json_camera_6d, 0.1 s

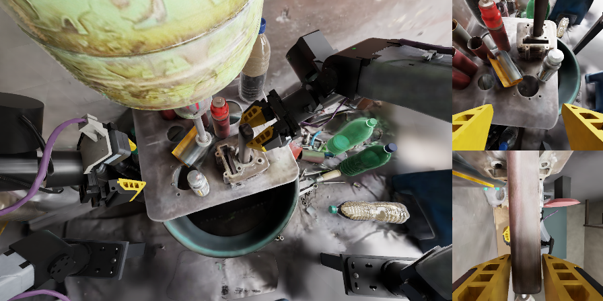R 45 -30 404, -85 49 21, 39 84 -39, 31. L -180 29 394, 68 2 73, 39 84 -37, 76. Camera 542, -4 -38 -92
{"right": {"position": [0.045, -0.030, 0.404], "rotation": [0.362, 0.248, 0.898, 0.386, 0.837, -0.387], "gripper": 0.031}, "left": {"position": [-0.180, 0.029, 0.394], "rotation": [0.626, -0.537, -0.566, 0.386, 0.844, -0.374], "gripper": 0.076}}

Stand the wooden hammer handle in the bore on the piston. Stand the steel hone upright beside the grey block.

{"right": {"position": [0.045, -0.030, 0.404], "rotation": [0.362, 0.250, 0.898, 0.386, 0.837, -0.388], "gripper": 0.000}, "left": {"position": [-0.176, 0.027, 0.387], "rotation": [0.606, -0.524, -0.598, 0.366, 0.852, -0.375], "gripper": 0.076}}
